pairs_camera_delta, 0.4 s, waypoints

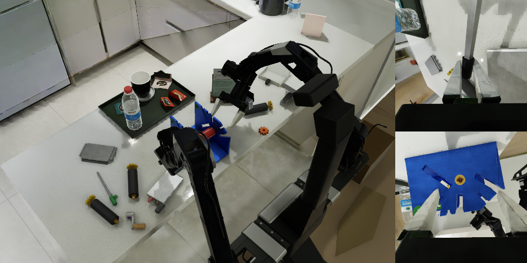R 94 -45 1420, -49 86 14, 64 46 -62, 98. L -122 106 1332, -33 14 93, 58 81 8, 19. Camera 1148, 0 -66 -75

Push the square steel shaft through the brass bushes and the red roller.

R: position x=+0 y=+0 z=+0 grip=+1 | L: position x=+5 y=-2 z=+4 rotation rx=+1.9 ry=+0.8 rz=+0.2 grip=-16
